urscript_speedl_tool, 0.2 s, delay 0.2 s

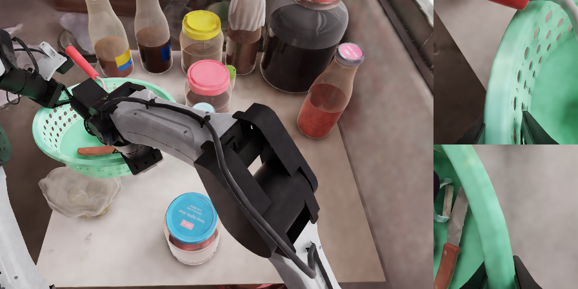R -137 566 344, 0 94 33, 54 28 -80, 16. L -376 595 535, 29 84 45, 85 -2 -52, 25. Camera 718, 3 83 55, 100 -4 0

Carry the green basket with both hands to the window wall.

speedl(in_tool([0.003, -0.001, -0.003, 0.00, 0.01, -0.01]), a=5) # right
rq_move(255) # right
speedl(in_tool([0.005, -0.002, -0.007, 0.00, 0.00, 0.00]), a=5) # left
rq_move(255) # left
